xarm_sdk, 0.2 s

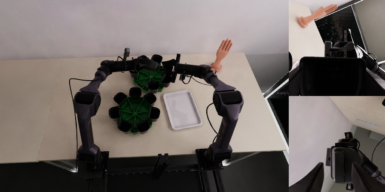R 454 -66 249, 32 93 -18, -91 24 -33, 38. L 463 25 266, 19 -98 -11, -40 -18 90, 74. Camera -178 41 1010, 50 0 -86, -1 -100 -1
right.set_servo_cartesian([453.6, -66.4, 249.2, -118.4, 67.8, -45.4])
right.set_gripper_position(321)
left.set_servo_cartesian([463.0, 24.9, 265.5, 97.2, -24.9, 7.9])
left.set_gripper_position(632)

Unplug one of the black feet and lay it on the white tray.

right.set_servo_cartesian([459.5, -51.2, 245.4, -117.2, 66.8, -46.2])
right.set_gripper_position(324)
left.set_servo_cartesian([463.0, 25.0, 265.6, 97.2, -24.9, 7.9])
left.set_gripper_position(488)
